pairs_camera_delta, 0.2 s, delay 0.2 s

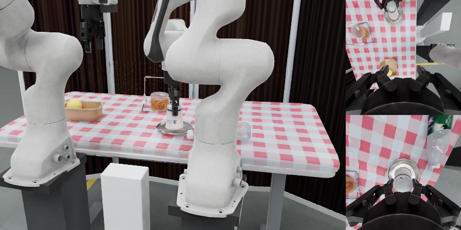R 5 -21 1339, 1 95 33, 9 32 -94, 57. L -285 -238 1278, -1 95 30, -26 29 -92, 85. Camera 518, 0 -94 -34

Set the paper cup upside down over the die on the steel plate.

R: position x=+2 y=+12 z=+2 rotation rx=+0.4 ry=+0.3 rz=+0.3 grip=+1
